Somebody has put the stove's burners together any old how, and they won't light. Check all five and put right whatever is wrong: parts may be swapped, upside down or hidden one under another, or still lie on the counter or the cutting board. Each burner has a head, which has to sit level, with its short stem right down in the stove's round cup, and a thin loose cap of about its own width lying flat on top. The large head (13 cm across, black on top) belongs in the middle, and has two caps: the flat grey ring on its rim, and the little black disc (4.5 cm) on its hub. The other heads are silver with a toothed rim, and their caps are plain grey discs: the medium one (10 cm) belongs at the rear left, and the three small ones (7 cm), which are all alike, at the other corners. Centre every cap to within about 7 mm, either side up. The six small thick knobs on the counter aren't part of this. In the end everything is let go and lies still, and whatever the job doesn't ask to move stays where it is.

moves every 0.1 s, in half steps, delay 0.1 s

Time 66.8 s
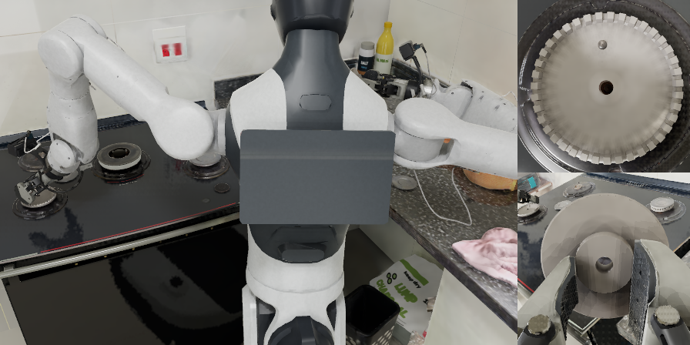C533 R569632567407493537535519592028e656637470 L345705546435569531545503589117e408587504

L500508502
L500508502
L498510502
L498512500
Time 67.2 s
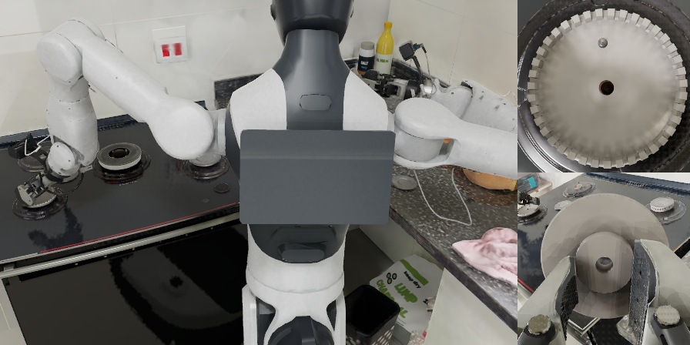C533 R569632567407493537535519592028e656637470 L345707546435569531545503589117e407589504

L498508500
L500508500
L500510502
L500512502
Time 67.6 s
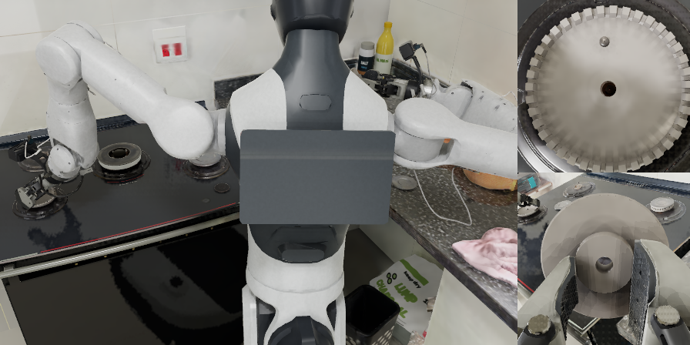C533 R569632567407493537535519592028e656637470 L345709546435569531545503589117e406590504

L500508502
L502508502
L502510502
L500512500
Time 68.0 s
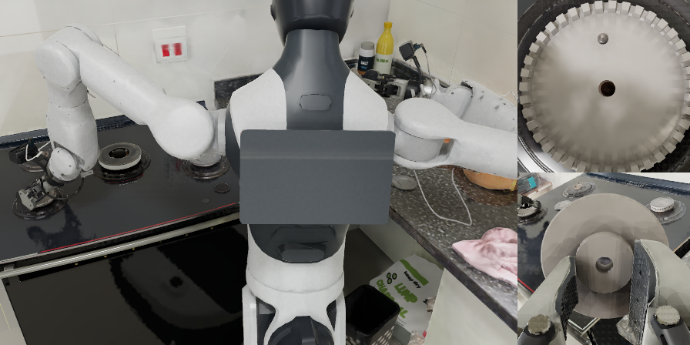C533 R569632567407493537535519592028e656637470 L345710546435569531545503589117e405592504

L500510500
L500508502
L500508502
L500508500
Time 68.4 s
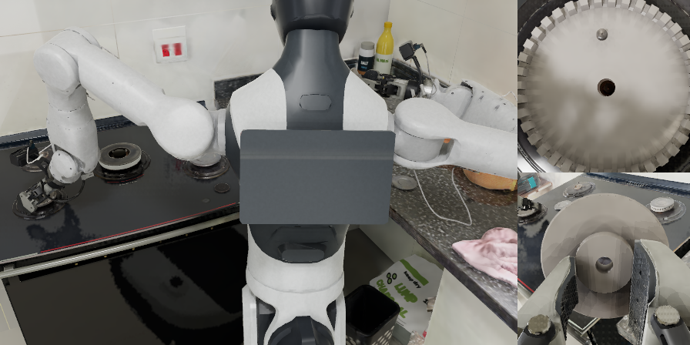C533 R569632567407493537535519592028e656637470 L345712546435569531545503589117e404594504

L500508500
L500504502500502502460
L500500502500502502460
L502500502500500500460
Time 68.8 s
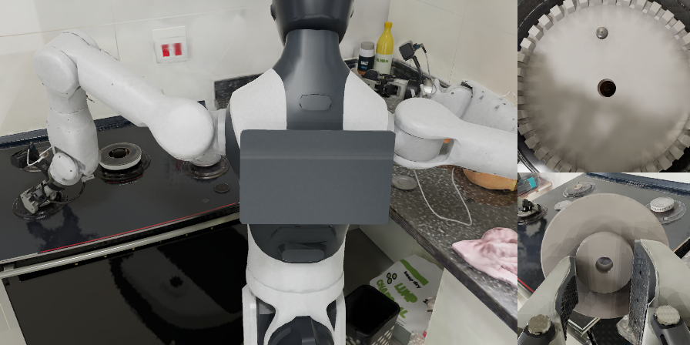C533 R569632567407493537535519592028e656637470 L345713546434569531546503589094e404594504

L502504498500500498460
L502504498500500498460
L500500500500500500460
hold
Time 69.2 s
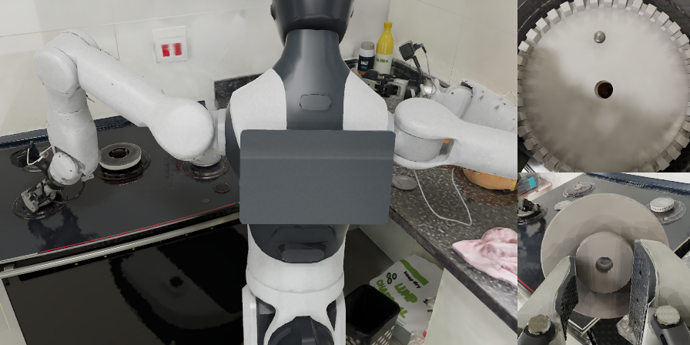C533 R569632567407493537535519592028e656637470 L345713546434569531546503589094e404594504

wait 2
L500498500
L500494500
L500488500
L500484502
L500478502
L500472502
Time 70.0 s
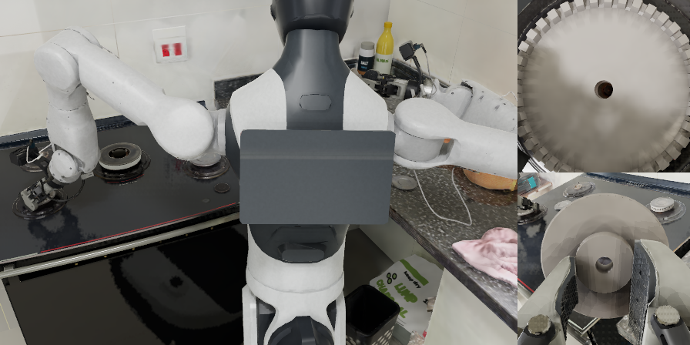C533 R569632567407493537535519592028e656637470 L345711546435569531546503589094e405592504

L497460504
L497450504
L497466504
L498486502
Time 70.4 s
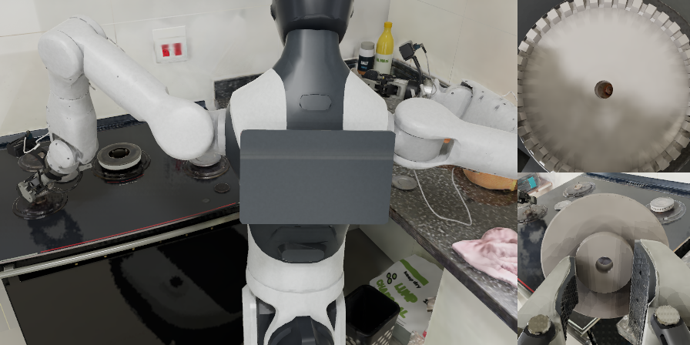C533 R569632567407493537535519592028e656637470 L345704546435569531546503589094e408587504

hold
hold
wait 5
L497500508e500502502
L490500523500504502490e498506510
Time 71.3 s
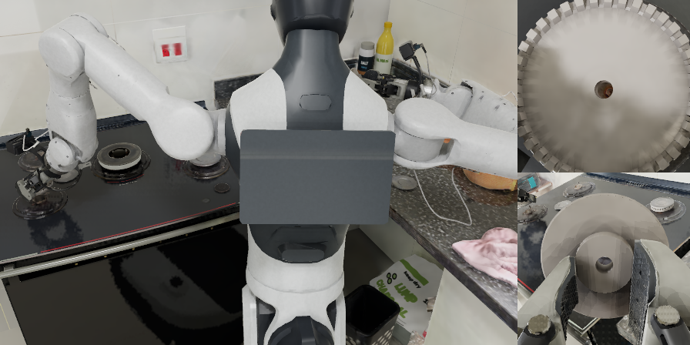C533 R569632567407493537535519592028e656637470 L345703546435569531546503589094e409586505

L478498545502508502490e499514520
L470498568502512502490e499520528
L465496587501516504490e498528536
L464498601501518504490e497536540
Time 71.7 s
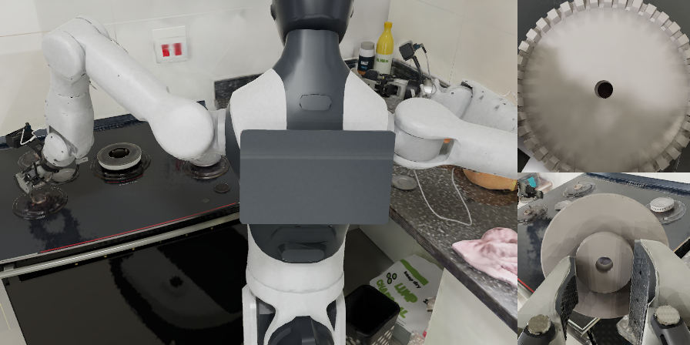C533 R569632567407493537535519592028e656637470 L340702559436568537553503585094e409590510

L465502610502518502490e497544542
L468504614502518502490e499550544
L473506613500518502490e499556542
L480508608500518500490e498560538
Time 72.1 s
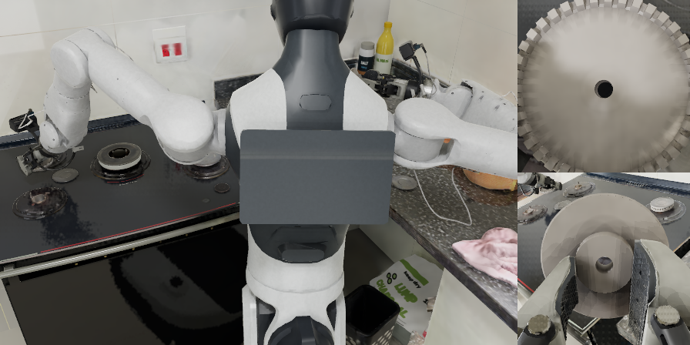C533 R569632567407493537535519592028e656637470 L334703579441567545563503578094e408598517

L481510598502516500490e499564532
L482514582500512500490e497566528
L481516566500508500490e498566522
L479512551500506500490e499562516
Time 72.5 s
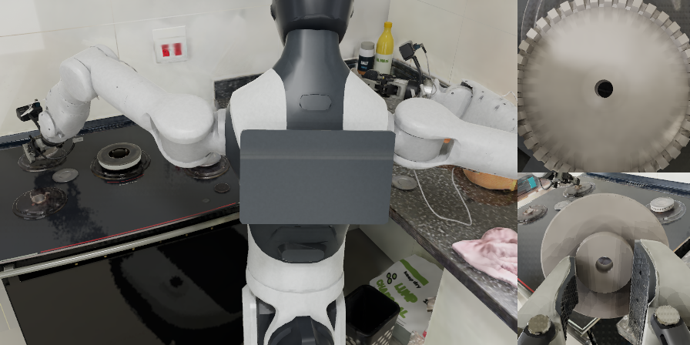C533 R569632567407493537535519592028e656637470 L331705599446568551571503571093e408610523

L478512535498506500490e498558510
L478510523e499552506
L478508510e499542504
L483508505500500498490e500532502
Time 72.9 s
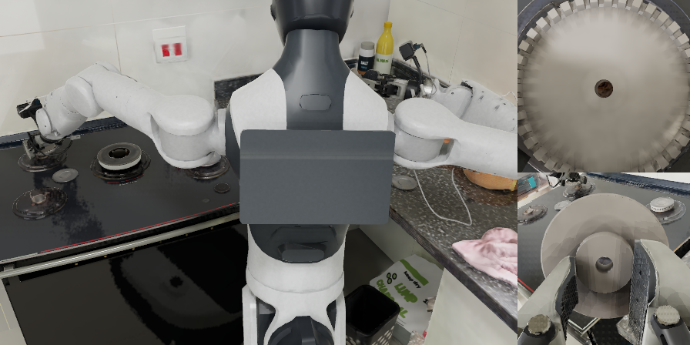C533 R569632567407493537535519592028e656637470 L327707606449568552573503568093e408621526

L487504502e500522500
L492500499e500508500
hold
hold
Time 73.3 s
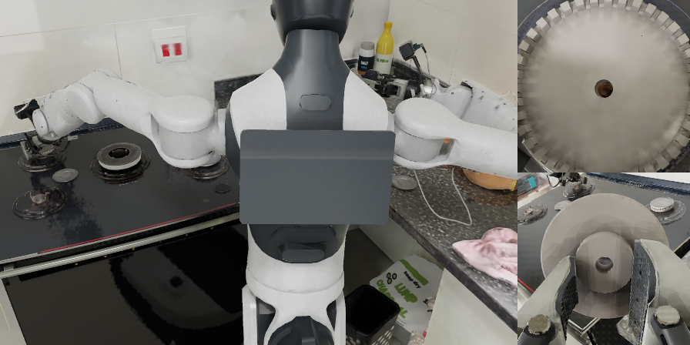C533 R569632567407493537535519592028e656637470 L326708606449569552573503568093e408624526

hold
hold
L500504500
L502508500
L502510498
